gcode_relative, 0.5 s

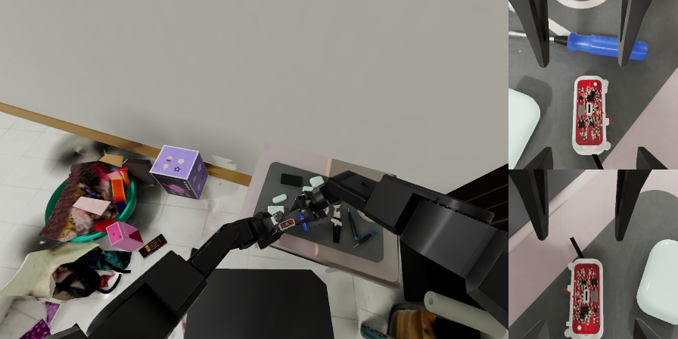R 443 -122 53, -28 65 -71, 92 40 1, 46. L 408 -58 50, 30 -70 -64, -92 -40 0, 45. Base. Camera 218 26 764, 51 0 -86, 1 -100 1

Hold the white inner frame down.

T1 G91 G1 X-1.4 Y12.4 Z-13.7 A-0.1 B0.0 C-0.1 S47.0
T2 G91 G1 X10.0 Y-16.2 Z-16.0 A0.0 B0.1 C0.0 S46.5
